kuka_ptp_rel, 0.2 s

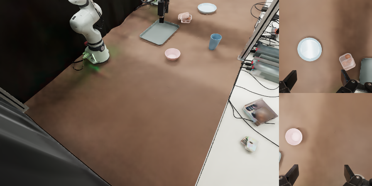R joints 6 -8 1 -104 0 99 -9, 523 -453 447, 3 -1 -100, 26 -97 2, 88. L joints -6 1 0 -90 -1 89 -1, 551 480 466, -4 -2 -100, -7 -100 2, 88. Camera 853 -1124 863, -36 44 -82, 83 55 -8

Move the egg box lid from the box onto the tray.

R: PTP_REL {A1 1.66, A2 -2.06, A3 1.78, A4 -4.49, A5 -0.91, A6 4.43, A7 -1.17}
